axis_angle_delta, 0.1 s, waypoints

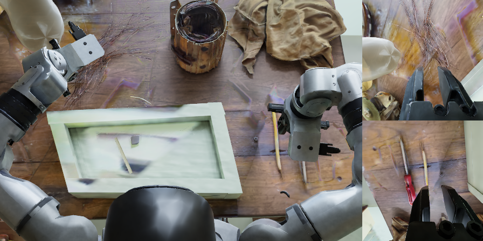R 235 -226 135, -7 0 -100, 6 100 0, 18. L 369 216 117, 43 -1 -90, -79 -50 -36, 19. Camera -3 -7 857, 33 -2 -94, 1 -100 2

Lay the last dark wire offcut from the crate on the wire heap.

right position: 0.0 0.1 0.0; rotation: -0.63 0.05 0.78 0.6; gripper: 1.8
left position: 0.1 -0.3 0.5; rotation: -0.83 -0.55 -0.12 1.3; gripper: 2.0
